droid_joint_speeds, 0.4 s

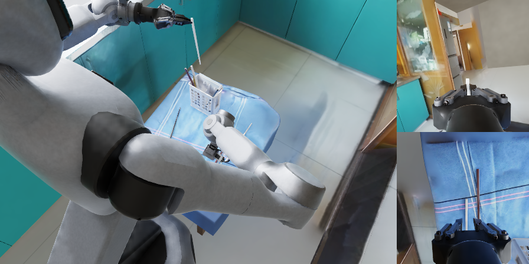R joints -15 50 -59 94 -71 16 -58, 446 -152 92, 35 1 -94, -3 100 0, 26. L joints 33 -40 -4 -84 -45 -2 51, 587 131 498, 43 -90 -7, -90 -42 -14, 7. Camera -116 -389 1136, 45 31 -84, 57 -82 0

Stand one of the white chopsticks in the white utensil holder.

[-0.03, 0.04, -0.02, -0.09, -0.04, -0.02, 0.06, 0.70, -0.04, -0.12, 0.10, 0.24, 0.06, -0.04, 0.06, 1.00]
